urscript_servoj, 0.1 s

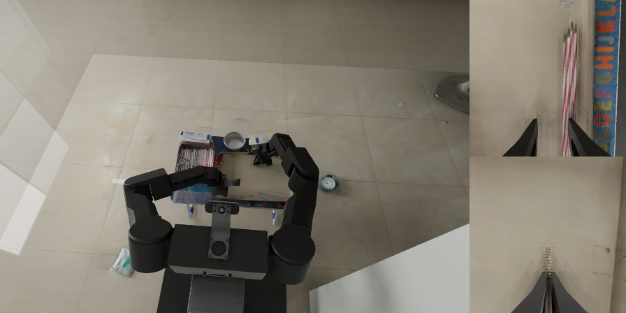R joints -67 14 80 -30 -6 71 -9, 545 -119 12, -8 49 -87, 99 16 0, 5. L joints 49 -27 -78 90 50 -28 -61, 369 23 15, 0 -34 -94, -100 -1 0, 27. Camera -180 -43 1248, 52 2 -85, 7 -100 1
servoj([-1.1616, 0.2507, 1.3885, -0.5252, -0.1058, 1.2403, -0.1614]) # right
rq_move(243) # right
servoj([0.8588, -0.4701, -1.3616, 1.5631, 0.8757, -0.4801, -1.0698]) # left
rq_move(187) # left

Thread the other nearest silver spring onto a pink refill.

servoj([-1.1546, 0.2440, 1.3893, -0.5209, -0.1072, 1.2407, -0.1588]) # right
rq_move(255) # right
